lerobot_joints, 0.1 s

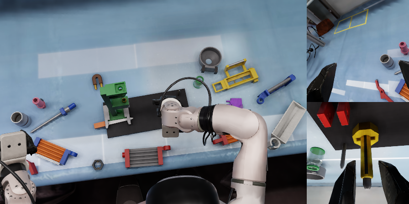R joints -99 -32 109 2 -25 7 53, 341 -34 69, 50 -3 -87, 7 100 0, 28. L joints 21 69 66 -38 -68 78 16, 235 381 246, 77 46 -44, 21 -84 -51, 82. Camera 86 37 952, 28 -3 -96, -10 -100 0
{"right_j1.pos": -99.2, "right_j2.pos": -32.1, "right_j3.pos": 109.0, "right_j4.pos": 1.6, "right_j5.pos": -25.4, "right_j6.pos": 7.0, "right_j7.pos": 52.5, "right_grip.pos": 33, "left_j1.pos": 20.6, "left_j2.pos": 68.9, "left_j3.pos": 65.8, "left_j4.pos": -38.3, "left_j5.pos": -68.4, "left_j6.pos": 78.1, "left_j7.pos": 16.1, "left_grip.pos": 99}

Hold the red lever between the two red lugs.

{"right_j1.pos": -99.4, "right_j2.pos": -32.5, "right_j3.pos": 108.9, "right_j4.pos": 0.8, "right_j5.pos": -25.7, "right_j6.pos": 7.5, "right_j7.pos": 52.9, "right_grip.pos": 34, "left_j1.pos": 20.6, "left_j2.pos": 68.9, "left_j3.pos": 65.8, "left_j4.pos": -38.3, "left_j5.pos": -68.4, "left_j6.pos": 78.1, "left_j7.pos": 16.1, "left_grip.pos": 99}
